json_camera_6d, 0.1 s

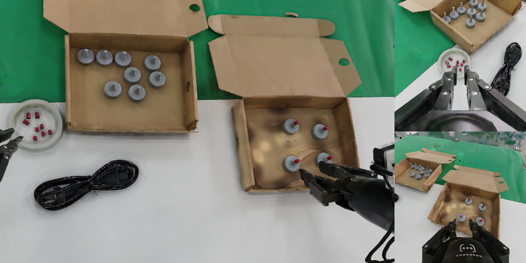R 223 78 895, -40 -20 90, 90 -26 34, 39. L -295 13 739, 25 -27 93, 75 67 0, 12. Camera 865, 26 -30 -92
{"right": {"position": [0.223, 0.078, 0.895], "rotation": [-0.162, -0.945, -0.284, 0.904, -0.258, 0.342], "gripper": 0.039}, "left": {"position": [-0.295, 0.013, 0.739], "rotation": [0.618, -0.694, -0.371, 0.746, 0.666, -0.005], "gripper": 0.012}}

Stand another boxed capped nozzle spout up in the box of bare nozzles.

{"right": {"position": [0.218, 0.076, 0.905], "rotation": [-0.160, -0.945, -0.283, 0.904, -0.256, 0.343], "gripper": 0.039}, "left": {"position": [-0.295, 0.013, 0.739], "rotation": [0.618, -0.694, -0.371, 0.745, 0.667, -0.005], "gripper": 0.011}}
